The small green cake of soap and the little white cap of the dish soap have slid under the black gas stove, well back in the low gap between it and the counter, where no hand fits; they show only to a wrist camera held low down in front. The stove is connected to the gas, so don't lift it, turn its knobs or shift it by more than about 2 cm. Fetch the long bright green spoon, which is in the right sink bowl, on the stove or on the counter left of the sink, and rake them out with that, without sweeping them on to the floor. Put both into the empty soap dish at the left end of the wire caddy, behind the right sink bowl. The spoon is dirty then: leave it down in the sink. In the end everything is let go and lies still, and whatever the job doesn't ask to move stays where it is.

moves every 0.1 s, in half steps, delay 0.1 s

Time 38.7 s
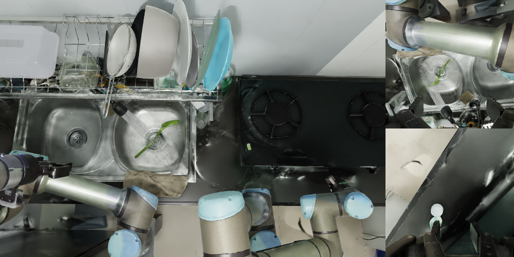C577 R653795254527594519443500582046 L407713271518596521403513522088

R545532468
R521514486
R509506493
hold
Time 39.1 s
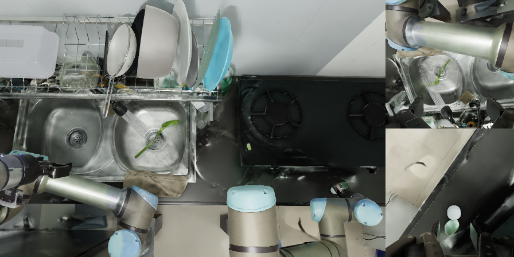C577 R661801249526595518443500582046 L407713271518596521403513522088

hold
R505524508500500500508
R511546513500500500508
R518574520500500502507
R520580520
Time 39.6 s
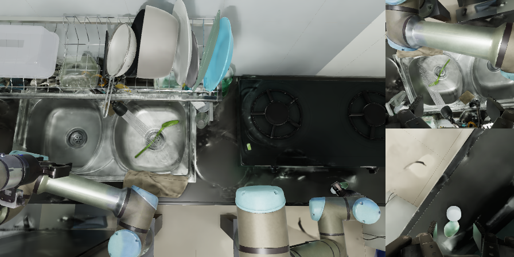C577 R662806250526595518443500582055 L407713271518596521403513522088

R516576519
R513562515
R509546509
R509540507
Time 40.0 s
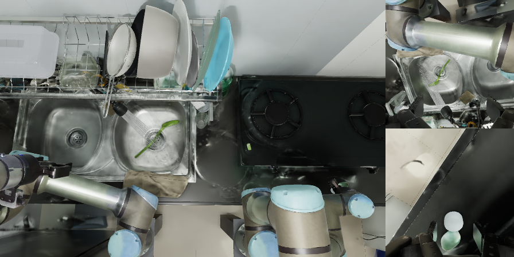C577 R666818253525595518443500582055 L407713271518596521403513522088

R504522504
R502510504
R500500500
hold
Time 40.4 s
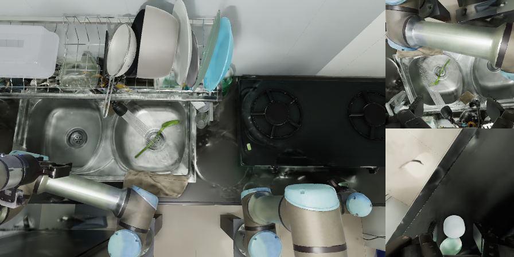C577 R666822254525595518443500582055 L407713271518596521403513522088

hold
R498502500500500500460
R498502500500500498460
R500500500500500498460
R500500500500500500464
